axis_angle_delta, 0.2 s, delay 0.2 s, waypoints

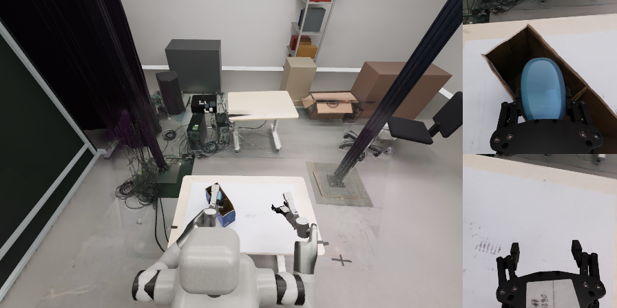R 463 -326 192, 79 23 -58, 29 -96 1, 70. L 502 54 183, 80 -5 -60, -6 -100 0, 51. Camera -107 -44 1249, 68 1 -73, 3 -100 1

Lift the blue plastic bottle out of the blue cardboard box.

left position: 0.0 -0.2 0.0; rotation: -0.17 0.23 -0.96 0.7; gripper: 1.0
